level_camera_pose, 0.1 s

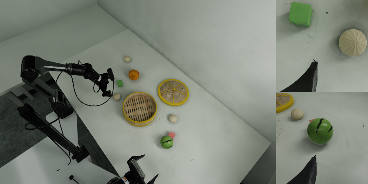R 52 850 137, 76 38 53, 57 3 -82, 100. L -185 870 597, 35 93 12, 31 1 -95, 100. Camera 977, 0 84 55, 100 0 0
R513713284576538553557503418100 L454718399535593512531501405100

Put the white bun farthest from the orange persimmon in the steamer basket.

L456721398530595509527500404100
